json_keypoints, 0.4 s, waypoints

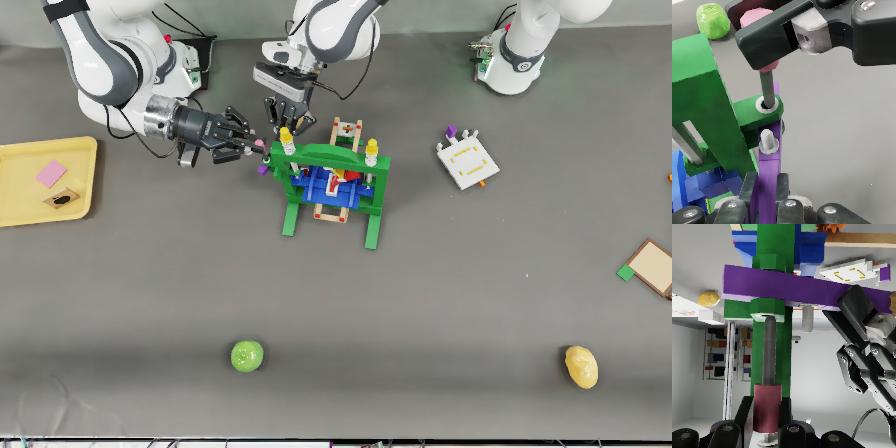R 386 -156 304, 17 95 -26, -98 17 -1, 17. L 334 -122 224, 60 -35 -72, -51 -86 -1, 13. Camera 827 39 1061, -32 -4 -95, 0 100 -4
{"right": {"points": [365.9, -270.1, 334.2, 404.6, -159.1, 303.8, 368.3, -152.7, 303.4]}, "left": {"points": [261.8, -80.3, 310.9, 325.3, -136.0, 224.1, 342.0, -107.8, 224.4]}}

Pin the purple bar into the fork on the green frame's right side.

{"right": {"points": [368.2, -268.5, 311.8, 399.0, -156.3, 280.9, 379.4, -152.6, 281.0]}, "left": {"points": [260.7, -80.3, 310.0, 328.6, -130.6, 224.2, 338.7, -113.2, 224.3]}}
